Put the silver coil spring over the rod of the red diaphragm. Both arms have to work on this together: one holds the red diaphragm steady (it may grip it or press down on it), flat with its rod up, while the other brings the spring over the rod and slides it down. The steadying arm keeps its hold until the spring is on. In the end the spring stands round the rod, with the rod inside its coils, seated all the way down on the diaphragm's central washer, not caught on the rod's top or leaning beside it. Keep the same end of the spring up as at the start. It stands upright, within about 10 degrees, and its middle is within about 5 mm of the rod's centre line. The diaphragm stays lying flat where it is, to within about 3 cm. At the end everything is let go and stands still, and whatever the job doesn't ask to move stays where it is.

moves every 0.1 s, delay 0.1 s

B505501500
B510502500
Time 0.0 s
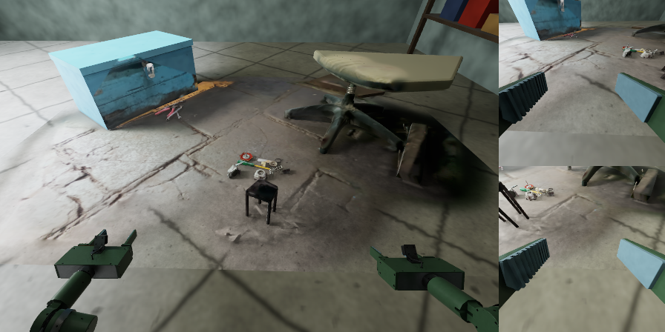C541 R598661340500561579600501500086e612652208 L398662357499537593600502500086e398654208 E500541

B515503500
B518504500
B518505500
B518505500
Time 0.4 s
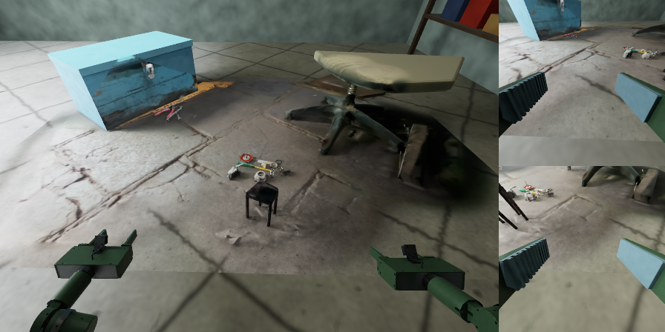C541 R598661340500561579600501500086e612652207 L398662357499537593600502500086e398654207 E500541

B518505500
B519505500
B519505500
B519505500
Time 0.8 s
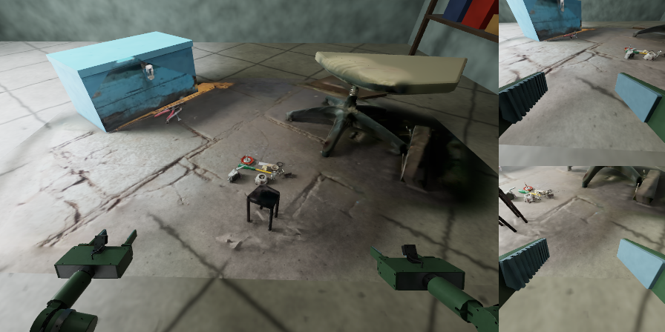C541 R598661340500561579600501500086e612652207 L398662357499537593600502500086e398654207 E500541

B519505500
B519505500
B518505500
B518505500
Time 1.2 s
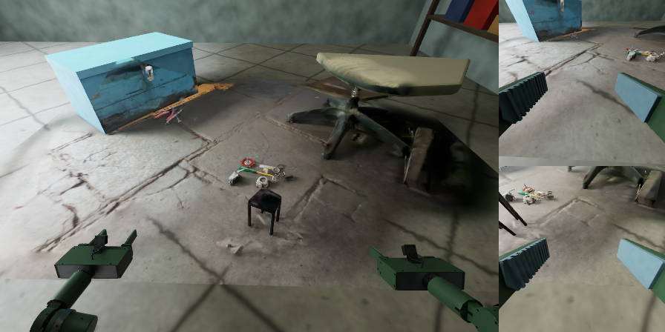C541 R598661340500561579600501500086e612652207 L398662357499537593600502500086e398654207 E500541

B518505500
B519505500
B519505500
B519505500
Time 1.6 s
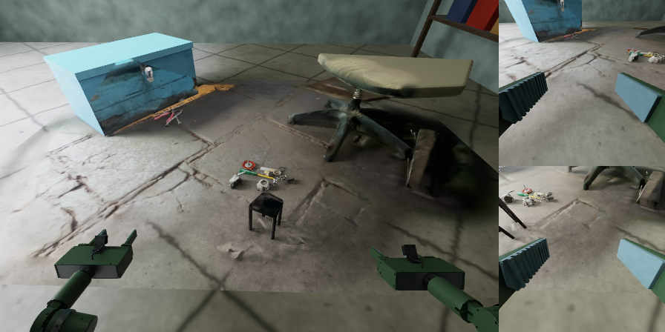C541 R598661340500561579600501500086e612652207 L398662357499537593600502500086e398654207 E500541

B519505500
B519505500
B518505500
B518505500
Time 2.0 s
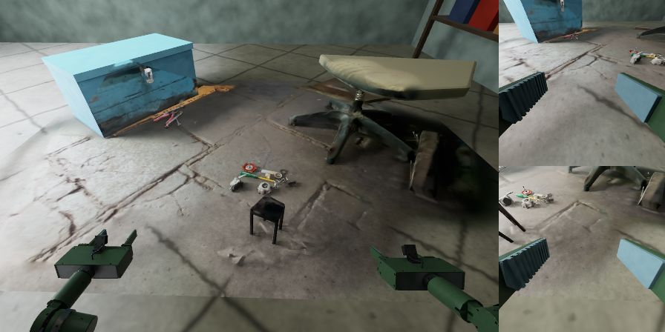C541 R598661340500561579600501500086e612652207 L398662357499537593600502500086e398654207 E500541

B518505500
B519505500
B519505500
B519505500
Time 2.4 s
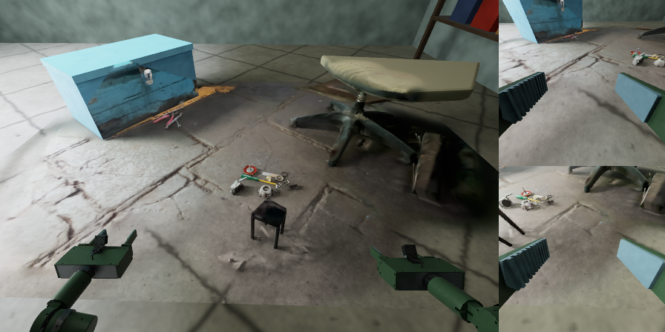C541 R598661340500561579600501500086e612652207 L398662357499537593600502500086e398654207 E500541

B519505500
B519505500
B519505500
B518505500
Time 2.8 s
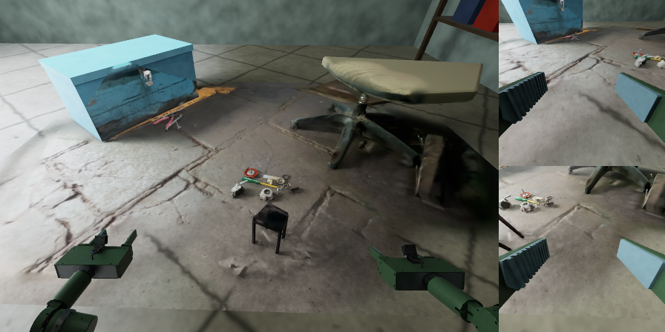C541 R598661340500561579600501500086e612652207 L398662357499537593600502500086e398654207 E500541

B518505500
B518505500
B519505500
B519505500
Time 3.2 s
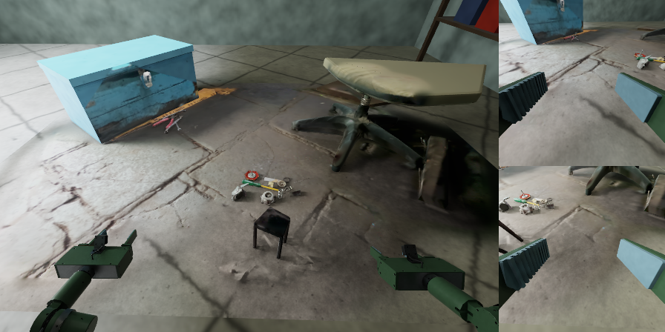C541 R598661340500561579600501500086e612652208 L398662357499537593600502500086e398654207 E500541

B519505500
B519505500
B519505500
B518505500
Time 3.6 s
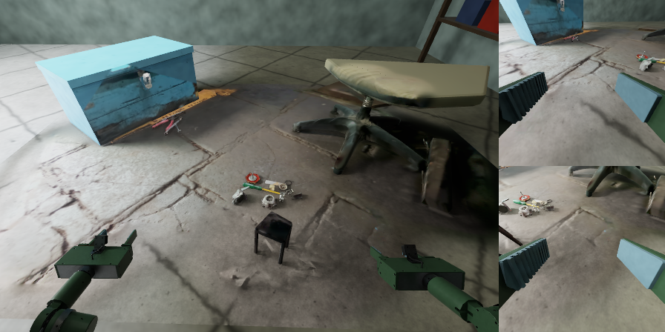C541 R598661340500561579600501500086e612652207 L398662357499537593600502500086e398654207 E500541

B518505500
B518505500
B519505500
B519505500
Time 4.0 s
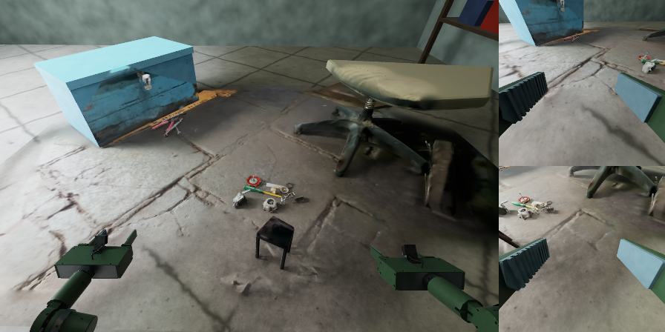C541 R598661340500561579600501500086e612652208 L398662357499537593600502500086e398654207 E500541

B519505500
B519505500
B519505500
B519505500
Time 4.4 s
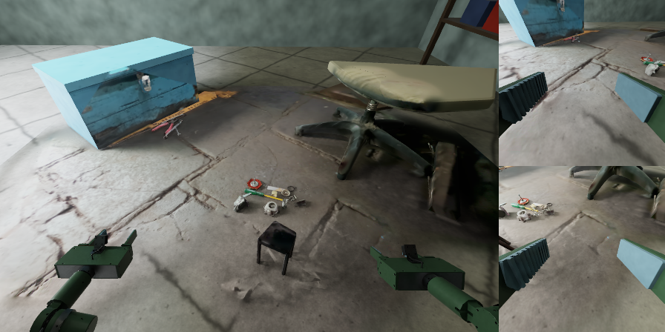C541 R598661340500561579600501500086e612652208 L398662357499537593600502500086e398654207 E500541

B519505500
B518505500
B518505500
B518505500
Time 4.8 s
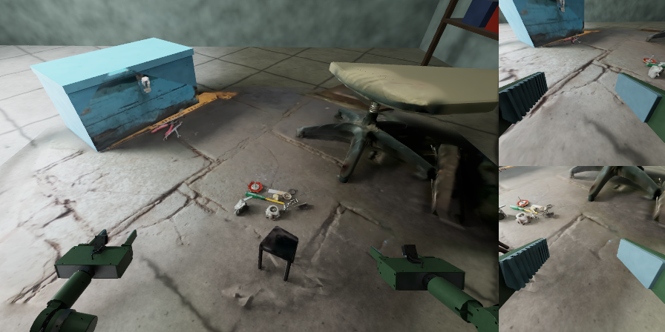C541 R598661340500561579600501500086e612652208 L398662357499537593600502500086e398654207 E500541

B519505500
B519505500
B519505500
B519505500
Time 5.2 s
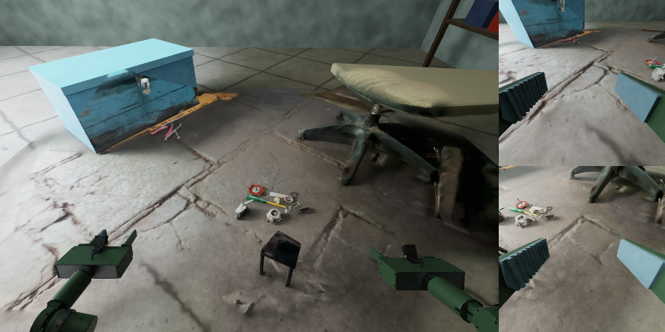C541 R598661340500561579600501500086e612652207 L398662357499537593600502500086e398654207 E500541

B518505500
B518505500
B518505500
B519505500
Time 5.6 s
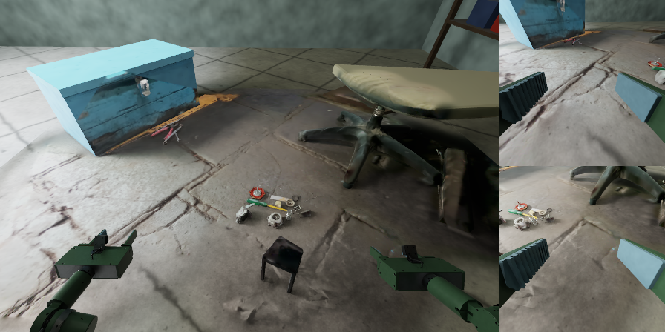C541 R598661340500561579600501500086e612652208 L398662357499537593600502500086e398654207 E500541

B519505500
B519505500
B519505500
B519505500
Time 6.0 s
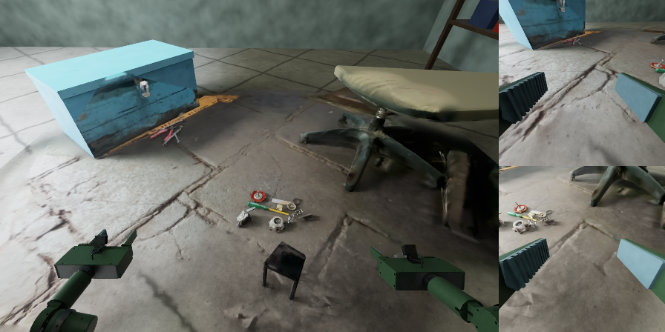C541 R598661340500561579600501500086e612652208 L398662357499537593600502500086e398654207 E500541

B519505500
B518505500
B518505500
B518505500
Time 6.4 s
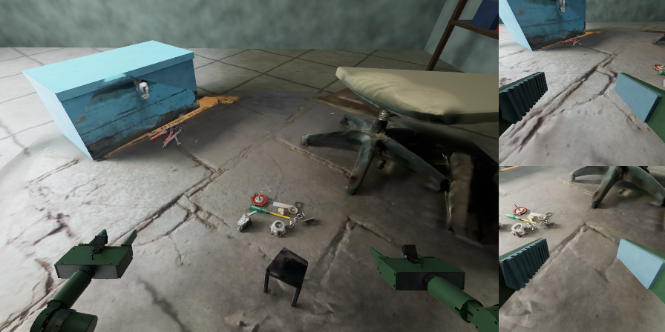C541 R598661340500561579600501500086e612652208 L398662357499537593600502500086e398654207 E500541

B519505500
B519505500
B519505500
B519505500
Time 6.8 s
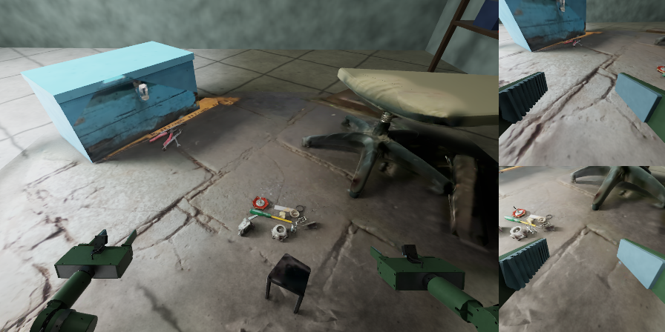C541 R598661340500561579600501500086e612652207 L398662357499537593600502500086e398654207 E500541

B518505500
B518505500
B518505500
B519505500
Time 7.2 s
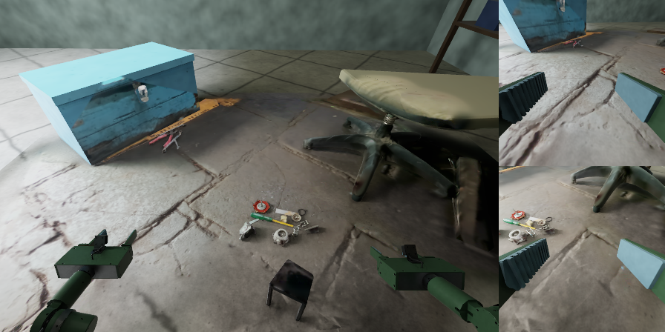C541 R598661340500561579600501500086e612652208 L398662357499537593600502500086e398654207 E500541

B519505500
B519505500
B519505500
B519505500
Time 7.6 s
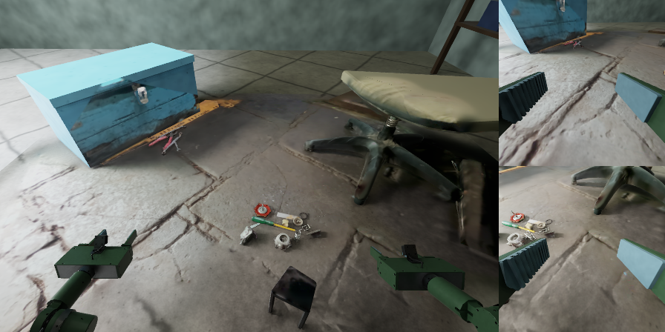C541 R598661340500561579600501500086e612652208 L398662357499537593600502500086e398654207 E500541

B519505500
B519505500
B518505500
B518505500
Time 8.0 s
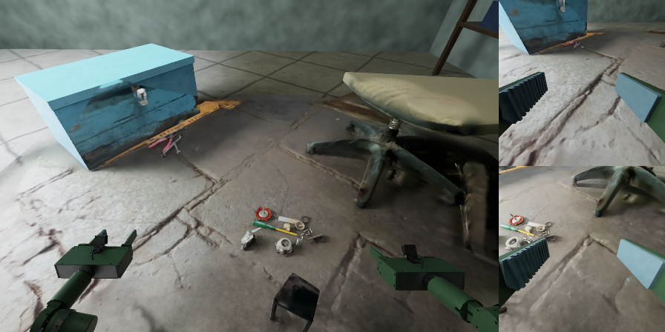C541 R598661340500561579600501500086e612652207 L398662357499537593600502500086e398654207 E500541

B518505500
B518505500
B519505500
B519505500
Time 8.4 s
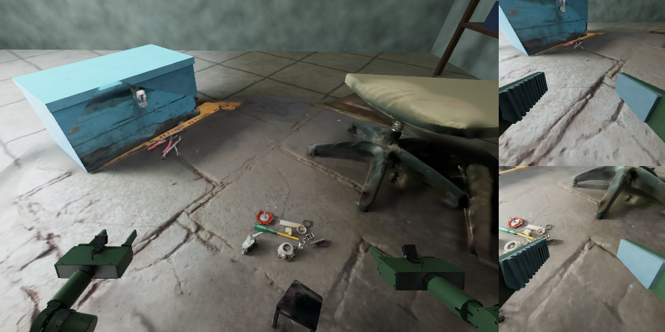C541 R598661340500561579600501500086e612652208 L398662357499537593600502500086e398654207 E500541

B519505500
B514504500
B509503500
B504503500
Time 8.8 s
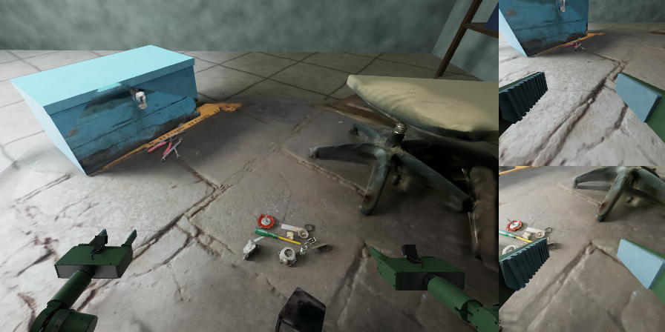C541 R598661340500561579600501500086e612652207 L398662357499537593600502500086e398654207 E500541

hold
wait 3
L505503503500501499500e500501503
L521510512499505498500e501504512
L541519523498510497500e501508525
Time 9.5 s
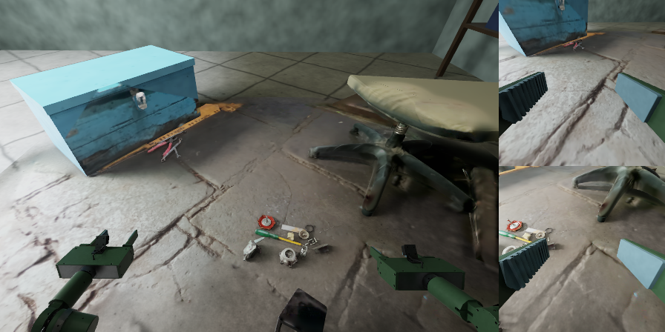C541 R598661340500561579600501500086e612652207 L402665359502538592600501497086e398655211 E500541

L561524532497514495500e502510538
L578525538496517494500e503510549
L592525540496521495500e503509558
L602522539497524496500e504505566
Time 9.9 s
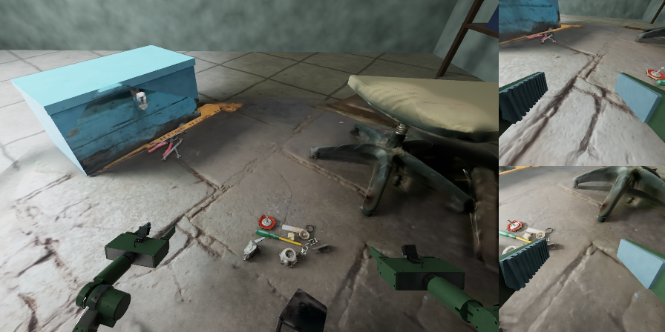C541 R598661340500561579600501500086e612652208 L435676373529542586595493471086e399658230 E500541

L605518534497525497500e504501571
L604515529497526498500e504495575
L597513524498525500500e505488577
L585512519499524503500e505482576
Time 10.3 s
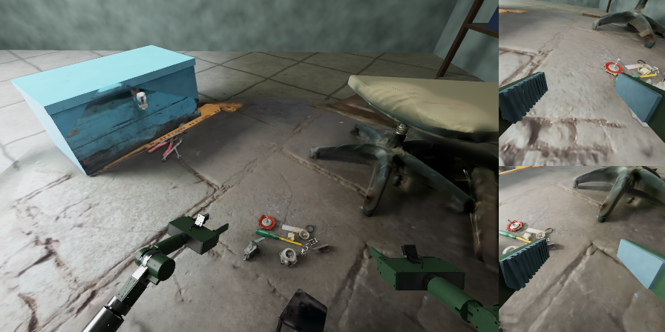C541 R598661340500561579600501500086e612652207 L480685385560546566577489438086e401656260 E500541

L569510516499522505500e505476572
L553509516499519506500e506471569
L537508518500516507500e505469562
L522504520500512508500e505468554
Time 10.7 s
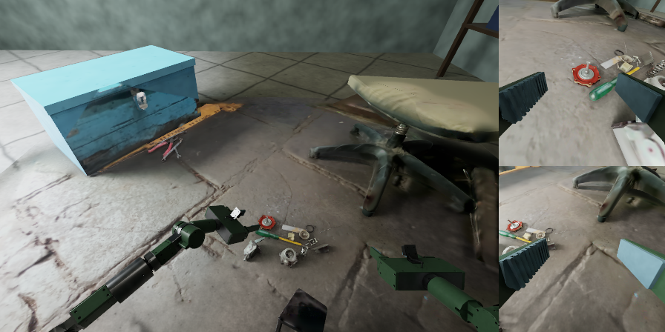C541 R598661340500561579600501500086e612652208 L504691390572553545556494417086e403646288 E500541

L512503519501509507500e504470544
L505501519502507506500e503473535
L500500515501504505500e503479525
L498500510500502503500e502488514
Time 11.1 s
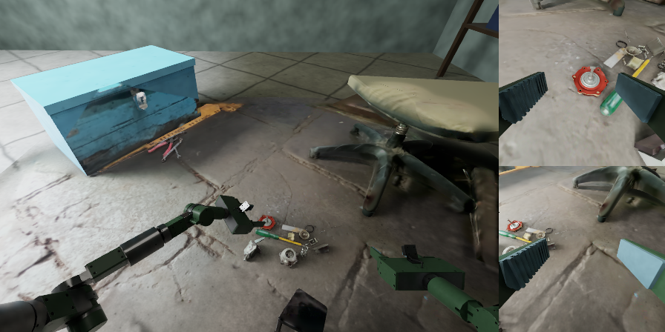C541 R598661340500561579600501500086e612652208 L507693397571559538547500412086e405635303 E500541

L500499505e501495505
hold
hold
hold
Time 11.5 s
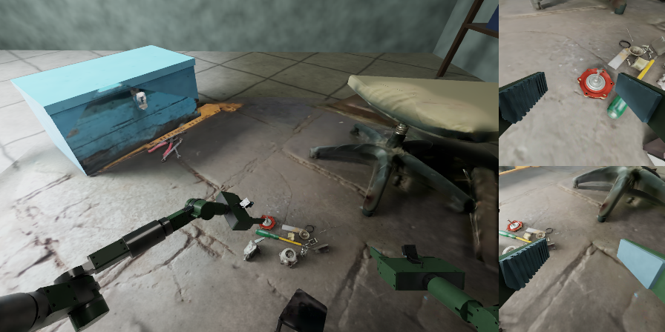C541 R598661340500561579600501500086e612652209 L507692399571560538547500412086e405633306 E500541

hold
R497503501499499500500e500501502
R490510506497495499500e500503510
R480518512495490498500e500506520
R469524516493485498500e499508529
R460528519492481497500e499509538
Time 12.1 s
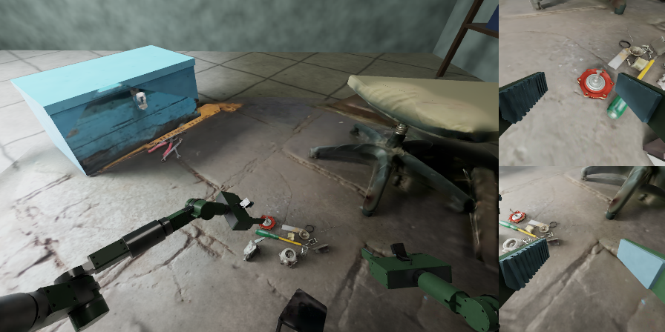C541 R590669344491567574599498514086e612654217 L507692399571560538547500412086e405633306 E500541

R454530521492477496500e499508546
R450529520491473495500e500506552
R449527520491470494500e500503559
R449523518493467494500e499499561
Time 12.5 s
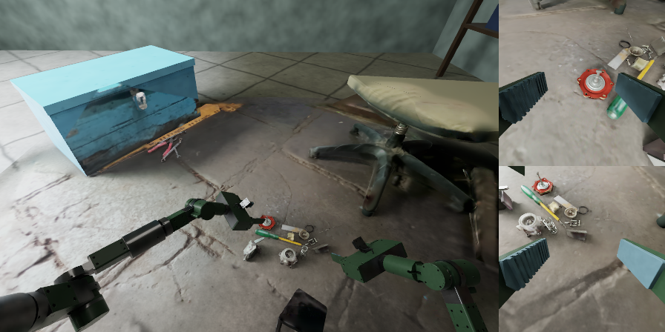C541 R569683352470578555585495553086e612656238 L507692399571560538547500412086e405633306 E500541

R453519515493466494500e499495562
R460513513494466494500e500491563
R467508512496466494500e500487561
R476505509496468494500e500483557
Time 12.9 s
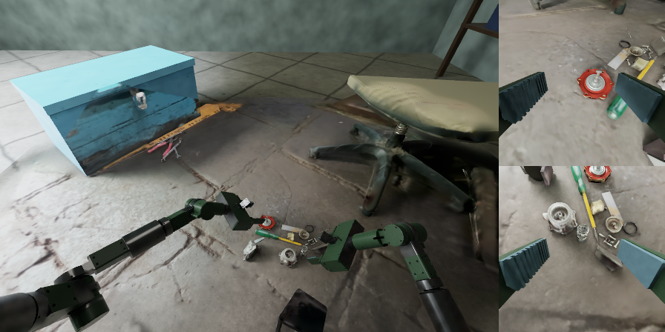C541 R551690357456586527545495589086e612653263 L507692399571560538547500412086e405633306 E500541

R484498510497471495500e500481554
R490496509497474496500e500480548
R495494508497479498500e500481540
R499493508498483498500e500483532
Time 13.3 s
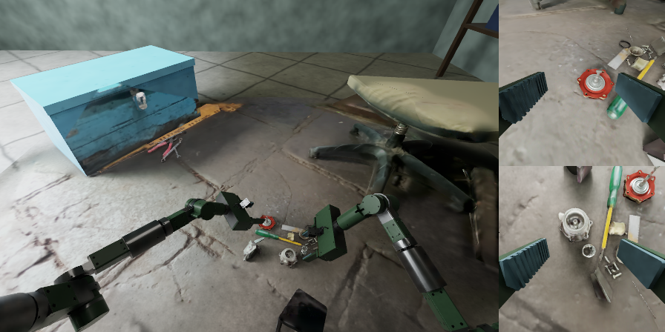C541 R546689360454589504507499600086e612646282 L507692399571560538547500412086e405633306 E500541

R500494506499487499500e500486523
R500496504499493500500e500492513
R500498501e500497505
R500499500
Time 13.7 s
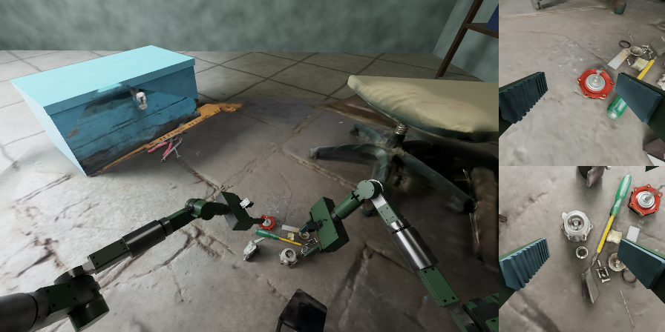C541 R546688361455589497494500600086e612641290 L507692399571560538547500412086e405633306 E500541

hold
hold
hold
R500505500500500500460 L501503500500500500460
R501509500500500500460 L502507500500500500460
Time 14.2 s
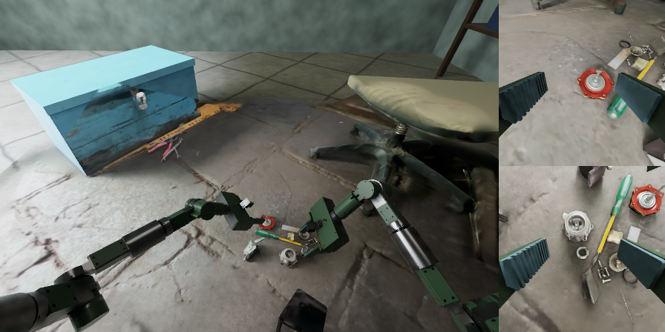C541 R546688361455589497494500600070e612641290 L507693398571560537546500411070e406633306 E500541

R501510500500500500472 L503508501500500500460
R500511499500500500490 L504507501500500500460
R500511499500500499494 L504508501500500500462
R500510500 L504507501500500500479
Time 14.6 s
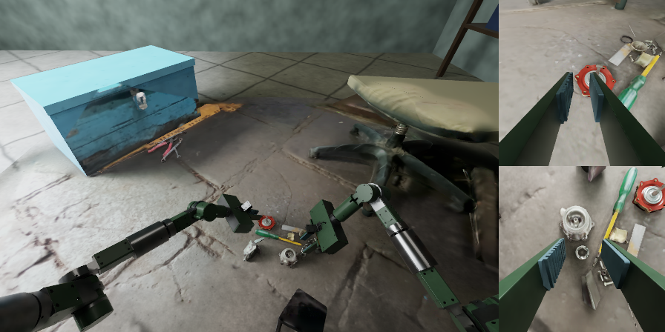C541 R546692361455589497494500600043e612642289 L508697398571560537546501411001e408633306 E500541

R500507500 L502504500
R500506500 L502504500
R500507500 L502506501
R500507500 L502504501
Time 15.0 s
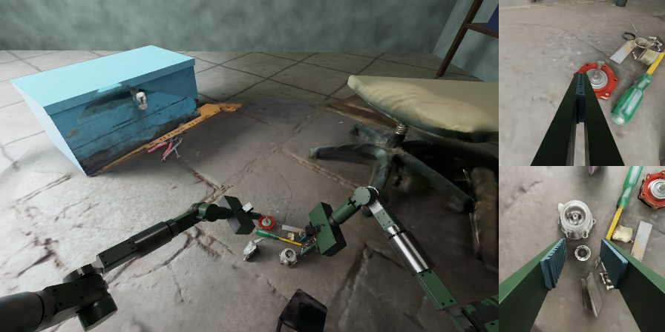C541 R546695361455589497494500600042e611642288 L509699399571560537546500411000e410632306 E500541

R500505500 L503503501
R500504499 L504504502
R501503500 L505503502
R500503500 L504502502
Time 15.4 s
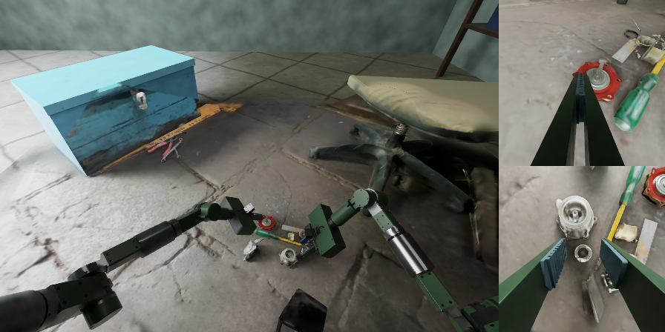C541 R546697361455589497494500600042e611643288 L511701399571560537546500411000e413631307 E500541

R500502500 L503502502
R500502500 L502502501
R500502500 L502502501
R500502500 L502503501
